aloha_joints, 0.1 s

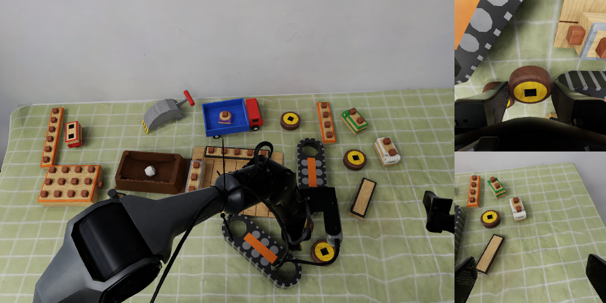R joints -32 43 -28 33 34 -40, 234 -352 204, 77 -9 -64, -11 -99 0, 100. L joints -51 124 -91 -18 45 50, 259 -121 40, 0 -35 -94, 100 -3 1, 51. Camera 13 -3 711, 54 5 -84, 1 -100 -5
[-0.889, 2.164, -1.589, -0.314, 0.779, 0.872, 0.51, -0.553, 0.749, -0.480, 0.578, 0.601, -0.690, 1.00]

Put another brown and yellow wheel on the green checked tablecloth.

[-0.891, 2.179, -1.571, -0.324, 0.753, 0.883, 0.38, -0.553, 0.749, -0.480, 0.578, 0.601, -0.690, 1.00]
